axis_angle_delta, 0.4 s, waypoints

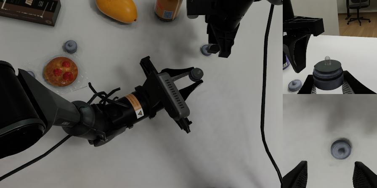R 412 -244 75, -1 2 -100, 100 -9 -1, 45. L 294 -179 109, 51 -86 -8, -86 -51 -6, 26. Camera 3 -6 708, 39 -10 -92, -1 -99 10

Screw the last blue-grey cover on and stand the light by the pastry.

right position: 1.3 -0.9 -2.2; rotation: -0.06 -0.02 1.00 22.8; gripper: 4.5
left position: 0.0 0.2 1.3; rotation: -0.66 -0.66 0.37 1.4; gripper: 0.4
